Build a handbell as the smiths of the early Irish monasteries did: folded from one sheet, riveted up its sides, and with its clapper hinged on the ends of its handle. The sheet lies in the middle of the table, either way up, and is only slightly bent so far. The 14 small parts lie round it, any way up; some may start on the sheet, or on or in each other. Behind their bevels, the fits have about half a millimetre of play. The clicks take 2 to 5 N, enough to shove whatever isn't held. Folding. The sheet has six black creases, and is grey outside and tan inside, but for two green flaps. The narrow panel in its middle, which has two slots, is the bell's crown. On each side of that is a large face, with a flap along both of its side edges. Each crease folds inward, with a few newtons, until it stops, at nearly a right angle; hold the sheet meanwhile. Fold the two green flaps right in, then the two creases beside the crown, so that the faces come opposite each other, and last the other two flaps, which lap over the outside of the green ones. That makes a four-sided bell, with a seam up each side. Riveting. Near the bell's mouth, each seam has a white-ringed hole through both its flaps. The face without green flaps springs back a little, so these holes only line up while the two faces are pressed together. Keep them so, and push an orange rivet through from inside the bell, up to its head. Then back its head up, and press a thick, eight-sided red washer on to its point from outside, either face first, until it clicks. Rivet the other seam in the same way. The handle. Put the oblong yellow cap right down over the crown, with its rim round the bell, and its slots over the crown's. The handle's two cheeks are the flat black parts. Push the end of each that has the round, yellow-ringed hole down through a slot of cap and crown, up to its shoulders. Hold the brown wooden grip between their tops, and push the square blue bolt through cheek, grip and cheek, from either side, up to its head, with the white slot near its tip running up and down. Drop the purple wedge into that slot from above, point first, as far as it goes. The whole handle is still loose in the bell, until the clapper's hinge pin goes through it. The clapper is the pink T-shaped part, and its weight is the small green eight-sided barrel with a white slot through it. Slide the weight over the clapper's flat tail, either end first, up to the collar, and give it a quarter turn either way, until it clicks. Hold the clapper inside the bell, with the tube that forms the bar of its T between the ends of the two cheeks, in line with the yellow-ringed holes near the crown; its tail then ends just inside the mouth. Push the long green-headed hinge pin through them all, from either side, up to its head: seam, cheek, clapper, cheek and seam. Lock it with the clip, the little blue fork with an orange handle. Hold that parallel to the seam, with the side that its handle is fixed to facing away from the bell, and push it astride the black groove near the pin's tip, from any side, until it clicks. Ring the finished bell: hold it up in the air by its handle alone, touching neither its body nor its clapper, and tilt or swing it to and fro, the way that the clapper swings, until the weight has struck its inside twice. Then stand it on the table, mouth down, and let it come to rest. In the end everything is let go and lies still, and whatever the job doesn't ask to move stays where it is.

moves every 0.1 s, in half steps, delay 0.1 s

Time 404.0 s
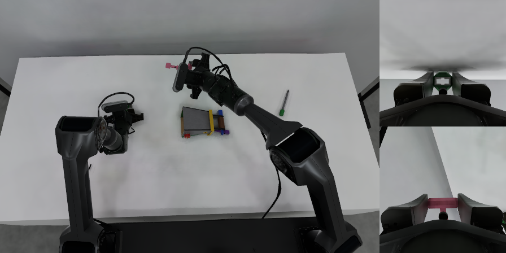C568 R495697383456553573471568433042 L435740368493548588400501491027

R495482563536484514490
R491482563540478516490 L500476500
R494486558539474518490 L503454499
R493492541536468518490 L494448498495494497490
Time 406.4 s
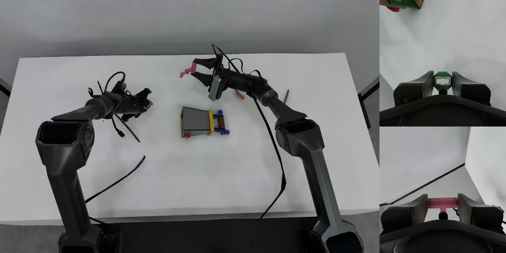C568 R498703388406495534479588456042 L460727363535584541436553444027

L556448505497504465490
L559442507499506461490
L551450506498504466490
L552442507501506465490
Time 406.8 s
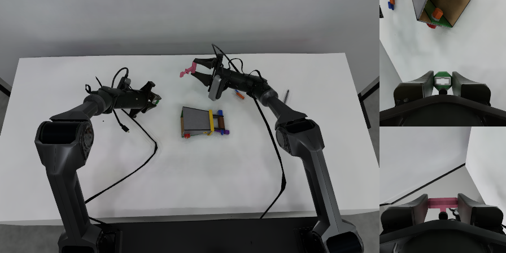C568 R498703388406495535479587456042 L469720364552577538447564444027

L555436507500508462490
L549442505500508467490
L549434505502510463490
L551428506503510462490
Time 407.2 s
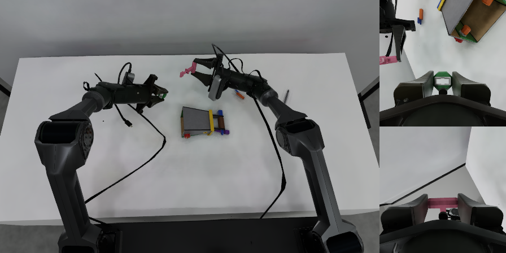C568 R498703388406494535479587456042 L476711365565566536457572446027

L544434505504508464490
L539434506504508467490
L533438504505508470490
L531440503506508473490
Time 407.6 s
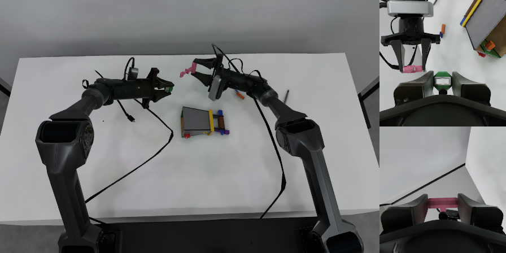C568 R498703388406495535479587456042 L483701367578552534469580449027

L528446501506508475490
L521460501505506482490
L518468505504506483490
L520474506504504486490
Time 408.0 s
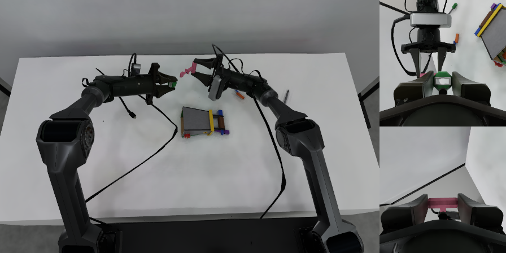C568 R498703388406495535479587456042 L485696367583545533475583451027

L519474507504504486490
L520476506503504488490
L523474505503506488490
L526474505503506488490
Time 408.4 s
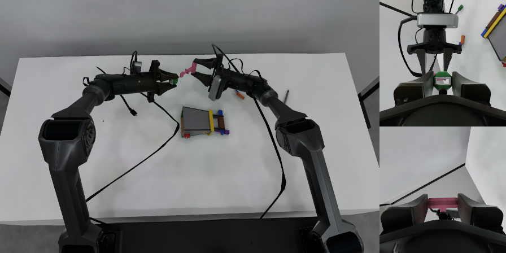C568 R498703388406495535479587456042 L487694369585541533478585452027

L525476502501506487490
L520480499499504490490
L517484496500502493490
L515484495500502493490
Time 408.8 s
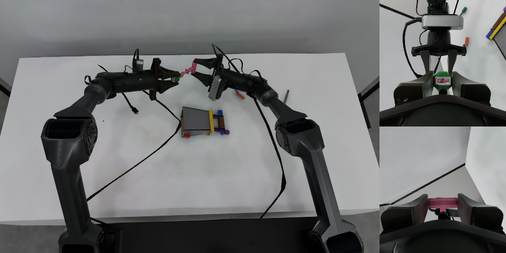C568 R498703388406495535479587456042 L488693370586538533480586453027

L515484495502502494490
L512486496502502494490
L510488495
L508492495
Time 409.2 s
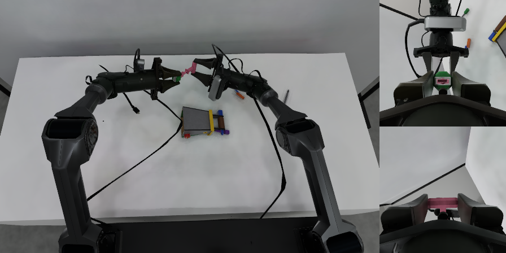C568 R498703388406495535479587456042 L489692370587537533481586453027

L502494497
hold
hold
hold
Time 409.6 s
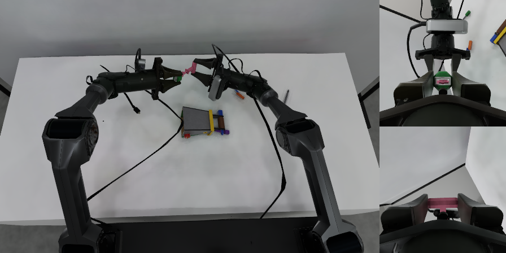C568 R498703388406495535479587456042 L490691370588536532482587454027

hold
L494502501
L490504505500496500490
L490502505
L490504505
L496504507
L499504509
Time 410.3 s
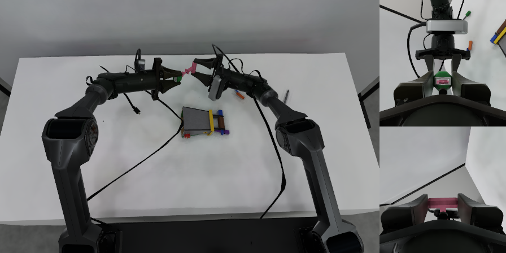C568 R498703388406495535479587456042 L490691370588535533483587454027

L501506510
L502506511
L504508512
L503510514
L504512517
L504512517
L505514518
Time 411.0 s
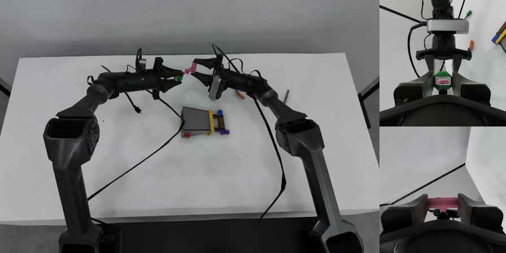C568 R498703388406495535479587456042 L491691370588535532483587454027

L505514518
L508516522
L508516524
L510518525
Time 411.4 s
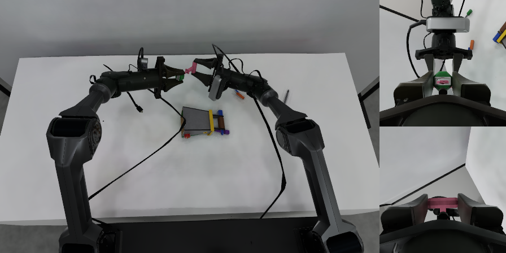C568 R499703389407495535478587456042 L492692372588534532483587454027

R497498498 L509520527
R492496495 L510520528
R488494492 L510522528
R486494489 L506520523
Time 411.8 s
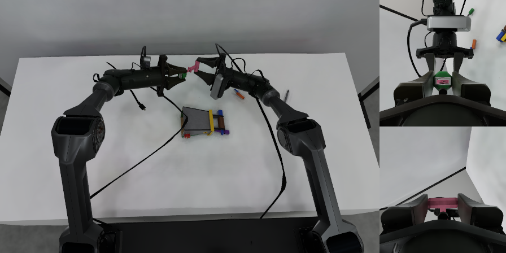C568 R501704391408496538478587456042 L494693374589534532483587454027

R481492485502494501490 L508522522500496504490
R479490484504494500490 L508522524500496504490
R480488483504492500490 L508522524500496504490
R480488483504492500490 L509526523497494505490
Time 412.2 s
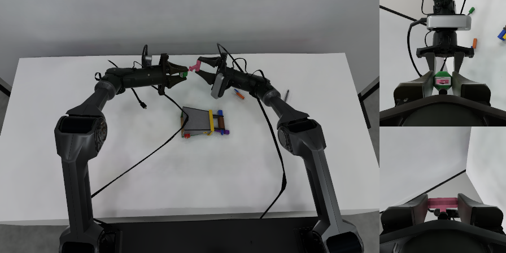C568 R502705392408496540477587455042 L495694375589533531483588455027

R479488482503492502490 L508530522497492508490
R477488480503492502490 L508530522497490508490
R475488479504490500490 L506530520497490508490
R475488479504490500490 L504530519497490508490
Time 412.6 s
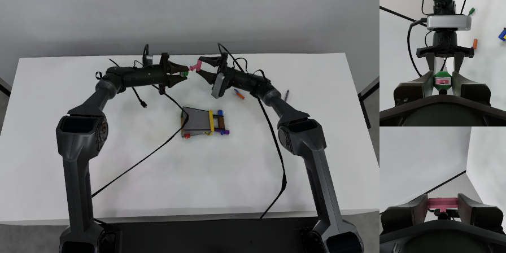C568 R503705392409497540477586455042 L495694376589533531483587454027

R475486479503490502490 L504530519497490508490
R475486479504490500490 L504528519498492506490
R475486479504490500490 L504528519498492506490
R475486479504490500490 L504528519498492506490
R474484478505490503490 L504526519498492506490
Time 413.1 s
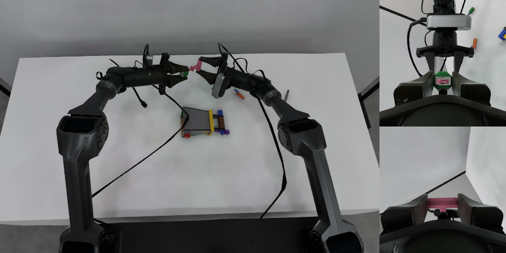C568 R503706392409497541477586455042 L495694376589533531483587454027

R474484478505490503490 L505526518498492506490
R474484478505490503490 L504526517498492506490
R474482478505490503490 L504524517498492506490
R475484479505490503490 L504526517498492506490
R475484479505490503490 L504524519498492506490
R475484479505490503490 L504524517498492506490
R475484479505490503490 L504524517498492506490
R475482479505490503490 L504524517498492506490
R475482479505490503490 L504526517498492506490
R475484479505490503490 L496514507501490506490
R475484479505490503490 L488502497502490504490
R475484479506490502490 L484496488504492505490
R483486486504494500490 L484490485505492503490
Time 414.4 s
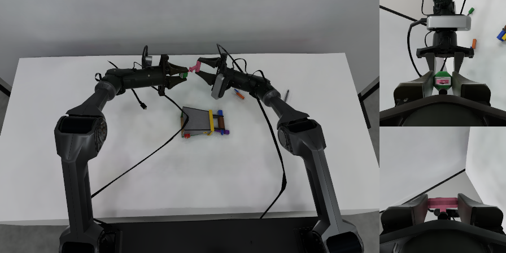C568 R501705391408496538478586455042 L494694374589533532483588455027

R492492495 L490496494510490499490
L497502505516488494490
R506502506 L504506512513498499490
R507502507 L505508515507510504490
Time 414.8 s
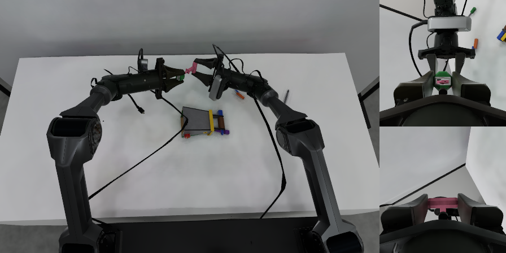C568 R499703389406494535478587456042 L492692372589529536486591460027

R506504506 L505508515496510507490
R504504505 L506510513487508506490
R503506502 L509512513482498505490
R503506502 L509512513480492506490
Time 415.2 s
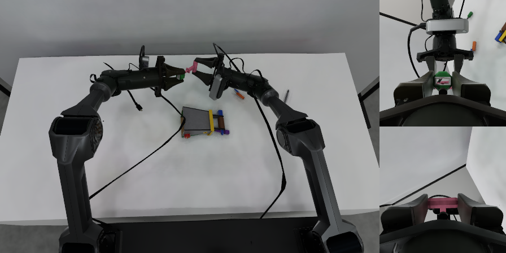C568 R499703389407494535478587456042 L492692372590532529482589458027

R503506502 L509512515484484506490
R503504502 L511512516489480510490
R502504504 L511512516501480513490
R503502502 L511512516509482515490
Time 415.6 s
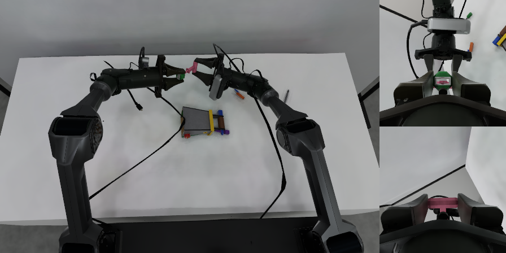C568 R499703389407495536479587456042 L492692372588536531483585450027

L511512516519488512490
L512512515523492508490
L509510515518496497490
L505508518513498491490
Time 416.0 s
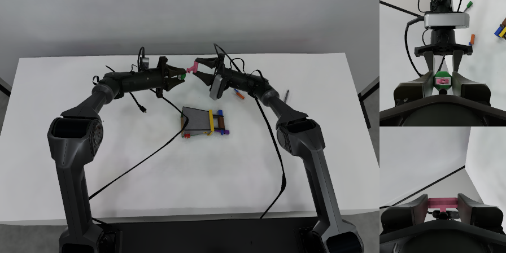C568 R500704390407496536479587456042 L493693373585536537481589457027

L506508516501502487490
R495498497 L506508516496504483490
R495498497 L507510514490506489490
R494498494 L507510514485506493490
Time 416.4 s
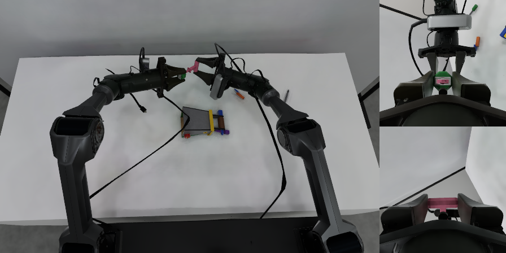C568 R500704390407496537479587456042 L493693373589529535487590459027

R494498494 L510510514487506506490
R493498493 L513512513490508515490
R493498493 L513514513495502523490
R493498493 L512514515500496526490
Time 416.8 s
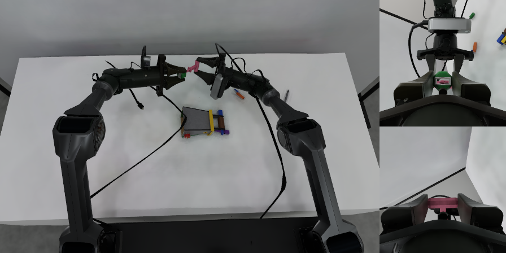C568 R501704390407496537478587456042 L493693374591532528483587454027

R493498493 L514514516500486519490
R493498493 L514514516501478513490
R493498493 L514514516503474502490
R493498493 L514514519506476494490
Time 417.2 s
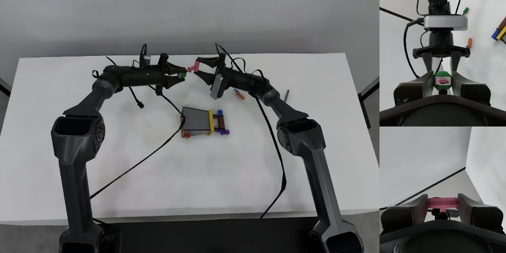C568 R501704390407496538478587456042 L493693374587539531479586453027

R492496495 L513514518508482491490
R490496494 L510514518509486489490
R488496492 L510514518512496493490
R489494491 L510514518514506497490
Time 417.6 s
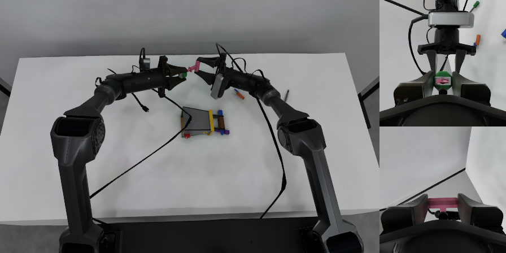C568 R501704391408496538478587456042 L494693375586531539488589456027

R486494489 L510512514502508504490
R484494488501494503490 L511512512492506512490
R483492486501494503490 L509512513491500511490
R483492486501494503490 L509512513495498508490
